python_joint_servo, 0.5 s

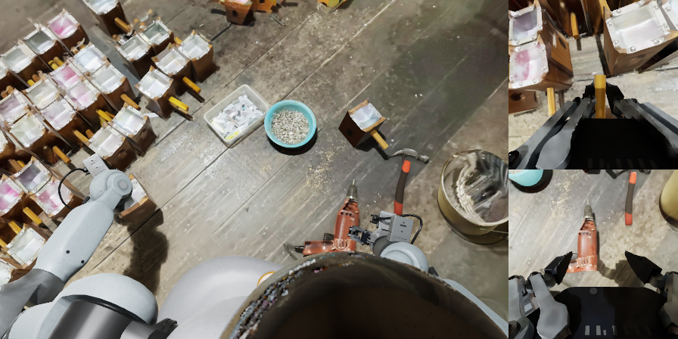R joints -41 32 -36 113 91 -22 52, 350 -222 195, 39 3 -92, 7 -100 0, 91. L joints 82 -47 -30 -87 -85 15 -54, 275 613 141, 19 51 -84, 81 -56 -16, 19. Camera 106 56 1236, 30 9 -95, 30 -96 0
right.servo_j([-0.715, 0.552, -0.627, 1.970, 1.594, -0.387, 0.901])
right.gripper.move(0.091)
left.servo_j([1.431, -0.814, -0.522, -1.519, -1.481, 0.266, -0.941])
left.gripper.move(0.019)

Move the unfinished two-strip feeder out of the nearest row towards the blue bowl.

right.gripper.move(0.092)
left.servo_j([1.387, -0.838, -0.399, -1.612, -1.395, 0.287, -0.964])
left.gripper.move(0.000)
